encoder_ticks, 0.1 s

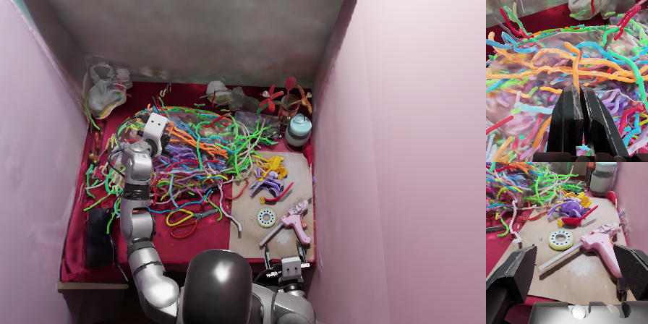R joints 51 -17 13 -42 7 -3 3, 160 -138 95, 92 18 -33, 19 -98 -1, 80. L joints -74 43 -16 36 -10 67 -40, 445 210 161, 64 -25 -73, -35 -93 1, 4. Camera 42 -20 1108, 34 1 -94, 5 -100 1
2631,1853,2196,1570,2128,2014,2083,80,1209,2540,1867,2455,1929,2809,1595,4

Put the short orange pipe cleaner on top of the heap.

2631,1853,2196,1570,2128,2014,2083,80,1209,2540,1867,2455,1929,2809,1595,0
